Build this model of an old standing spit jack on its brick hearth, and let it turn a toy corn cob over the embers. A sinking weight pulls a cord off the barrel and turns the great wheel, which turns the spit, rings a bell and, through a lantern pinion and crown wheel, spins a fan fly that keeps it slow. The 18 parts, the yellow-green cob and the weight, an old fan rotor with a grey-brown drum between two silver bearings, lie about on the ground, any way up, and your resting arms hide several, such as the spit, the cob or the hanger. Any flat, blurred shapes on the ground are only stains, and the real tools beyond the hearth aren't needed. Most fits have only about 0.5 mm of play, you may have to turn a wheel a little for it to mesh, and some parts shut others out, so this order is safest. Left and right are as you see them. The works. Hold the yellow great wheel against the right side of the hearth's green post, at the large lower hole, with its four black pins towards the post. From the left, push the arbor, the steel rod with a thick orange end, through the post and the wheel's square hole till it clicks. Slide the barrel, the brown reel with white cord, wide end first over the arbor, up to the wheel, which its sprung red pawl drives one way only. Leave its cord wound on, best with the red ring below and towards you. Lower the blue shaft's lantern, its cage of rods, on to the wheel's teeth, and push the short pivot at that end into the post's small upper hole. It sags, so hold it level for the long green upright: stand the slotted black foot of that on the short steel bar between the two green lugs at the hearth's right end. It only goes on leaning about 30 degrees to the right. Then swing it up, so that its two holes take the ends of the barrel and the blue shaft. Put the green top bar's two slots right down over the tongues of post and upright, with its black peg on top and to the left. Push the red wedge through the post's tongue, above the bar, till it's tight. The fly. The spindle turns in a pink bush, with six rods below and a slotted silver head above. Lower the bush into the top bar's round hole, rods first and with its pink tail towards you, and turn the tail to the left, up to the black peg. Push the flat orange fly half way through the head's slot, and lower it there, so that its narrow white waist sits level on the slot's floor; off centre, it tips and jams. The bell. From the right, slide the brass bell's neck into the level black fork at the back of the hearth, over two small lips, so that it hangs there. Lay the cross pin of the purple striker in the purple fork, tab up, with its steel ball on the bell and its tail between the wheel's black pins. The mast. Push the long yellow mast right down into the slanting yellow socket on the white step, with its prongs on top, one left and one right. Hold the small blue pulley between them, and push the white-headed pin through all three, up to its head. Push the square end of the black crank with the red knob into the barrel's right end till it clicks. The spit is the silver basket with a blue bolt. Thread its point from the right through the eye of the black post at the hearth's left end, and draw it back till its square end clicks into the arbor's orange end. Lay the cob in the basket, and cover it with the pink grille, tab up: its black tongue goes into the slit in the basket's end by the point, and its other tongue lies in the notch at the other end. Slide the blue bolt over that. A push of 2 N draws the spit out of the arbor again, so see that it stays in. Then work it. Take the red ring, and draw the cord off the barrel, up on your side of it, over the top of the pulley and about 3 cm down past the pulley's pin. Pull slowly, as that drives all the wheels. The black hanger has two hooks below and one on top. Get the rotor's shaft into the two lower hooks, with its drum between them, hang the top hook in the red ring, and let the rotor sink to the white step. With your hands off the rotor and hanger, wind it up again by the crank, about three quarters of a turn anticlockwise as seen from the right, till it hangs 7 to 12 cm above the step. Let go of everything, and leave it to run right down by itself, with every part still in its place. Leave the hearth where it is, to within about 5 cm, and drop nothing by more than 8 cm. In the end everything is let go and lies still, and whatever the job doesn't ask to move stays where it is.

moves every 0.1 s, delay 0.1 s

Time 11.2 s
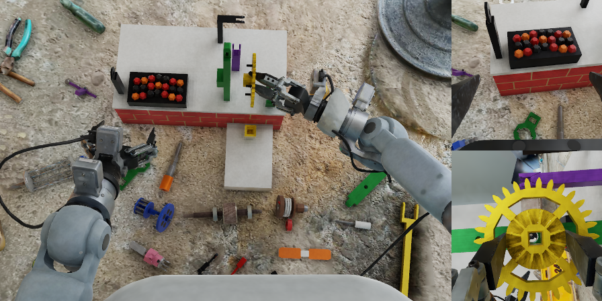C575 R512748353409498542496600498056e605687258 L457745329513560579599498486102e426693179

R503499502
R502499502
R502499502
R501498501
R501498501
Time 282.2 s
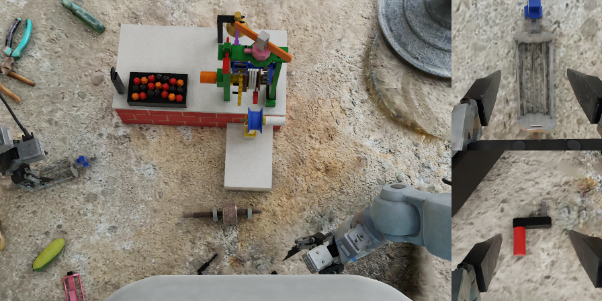C575 R538791254448578465448504586066e630663252 L406786312530595512534500406065e381633267

R493520492499500500500
R495516492
R495513493
R495510494
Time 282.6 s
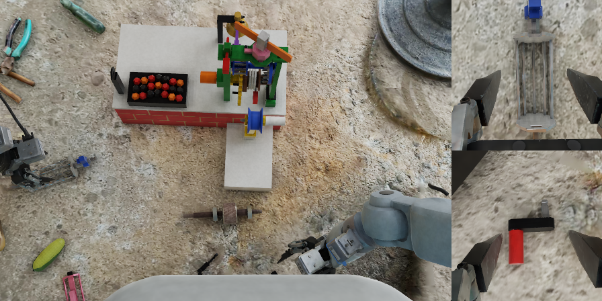C575 R535798252448578465449504586066e627668253 L406786312530595512534500406065e381633267

R498506496
R498504496
R497505496
R496506495
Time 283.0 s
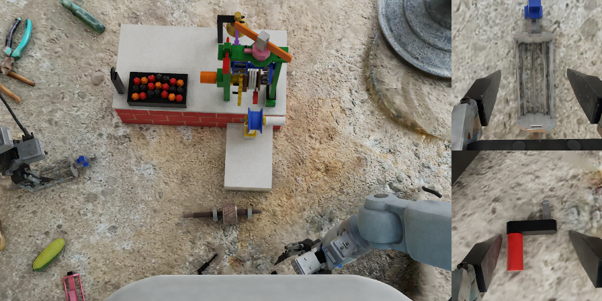C575 R533800251448578465449504586066e625670253 L406786312530595512534500406065e381633267

R497506495
R497506495
R499504496
R500502498
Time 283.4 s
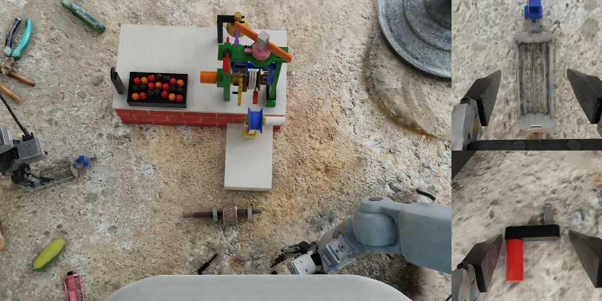C575 R532802250448578465449504586066e624671253 L406786312530595512534500406065e381633267

R501500499499500499460
R500500498499500500460
R500499499500500500460
R500499499500500500460
